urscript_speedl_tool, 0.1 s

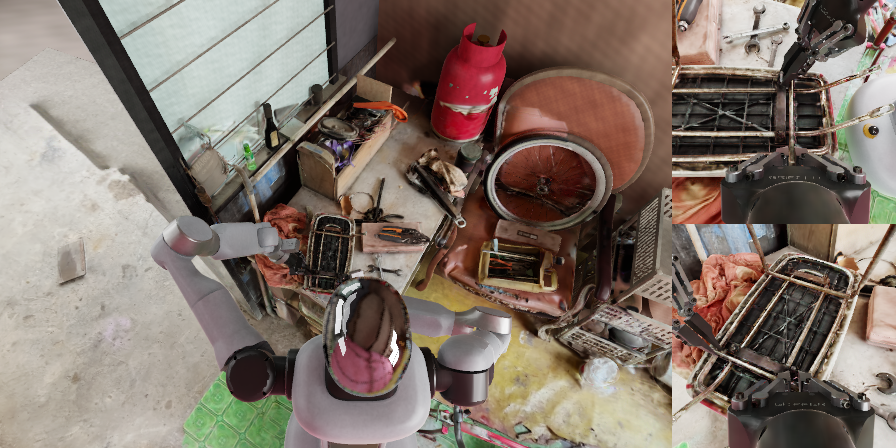R -4 1374 644, -29 69 66, 94 8 33, 10. L -113 1363 645, 47 88 0, -11 6 -99, 8. Camera 1441, -1 84 53, 100 1 0

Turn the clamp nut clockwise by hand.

speedl(in_tool([0.000, 0.000, 0.000, 0.00, 0.00, 0.00]), a=5) # right
rq_move(192) # right
speedl(in_tool([0.009, 0.010, 0.002, -0.04, 0.03, 0.05]), a=5) # left
rq_move(210) # left
